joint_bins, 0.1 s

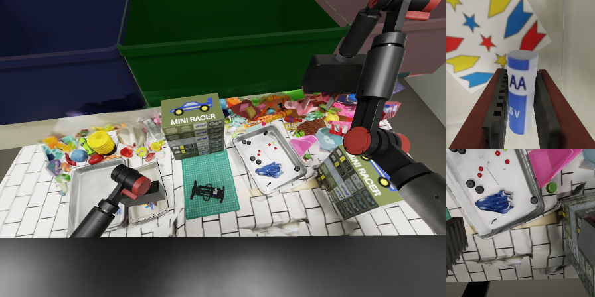R joints 166 -98 -74 -59 -24 131 -13, 549 -302 349, 0 0 -100, 0 -100 0, 70. L joints -83 -94 120 -101 6 97 -41, 345 287 -6, 0 -1 -100, 21 -98 1, 13. Torso joints 650. Base. Head 0 58. Camera 109 -1 792, 53 -1 -85, -1 -100 0

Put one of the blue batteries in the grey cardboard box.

128 128 128 128 128 128 128 255 128 128 128 129 128 127 128 29 128 128 128 128 128 128
